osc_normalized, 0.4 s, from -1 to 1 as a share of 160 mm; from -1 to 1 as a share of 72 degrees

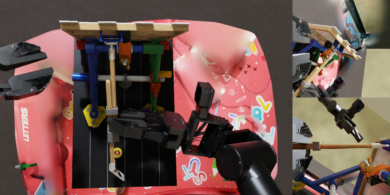R 352 23 148, 18 97 15, 56 2 -83, 12. L 448 154 264, 38 -82 -42, -91 -42 0, 21. Camera 301 7 858, 14 -8 -99, -1 -100 8

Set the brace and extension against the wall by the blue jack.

[0.039, -0.002, 0.025, 0.000, 0.000, 0.000, 1.00, 0.000, 0.000, 0.000, 0.000, 0.000, 0.000, 0.47]
